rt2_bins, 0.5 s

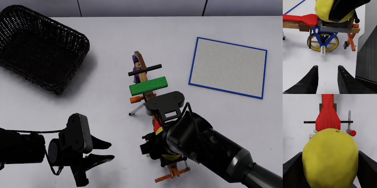R 247 -46 172, 25 8 -97, 30 -96 0, 59. L 221 95 169, 16 -80 -58, -96 -26 9, 24. Camera 28 14 931, 40 0 -92, 1 -100 0

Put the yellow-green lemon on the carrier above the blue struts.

0 128 128 128 128 128 128 208 128 128 128 128 128 128 194
